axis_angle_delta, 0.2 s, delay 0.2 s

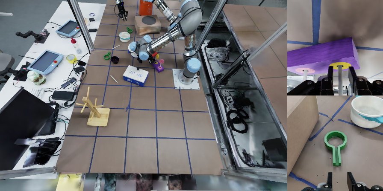R 690 -470 77, -35 62 -70, 87 49 -1, 27. L 321 196 58, -71 -14 -69, 19 -98 1, 28. Camera 467 1124 1014, -4 -47 -88, -100 -2 5

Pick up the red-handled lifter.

right rotation: -0.91 -0.38 0.18 0.1; gripper: 2.6
left position: 1.5 0.4 1.1; rotation: 0.27 -0.89 -0.38 0.1; gripper: 2.8
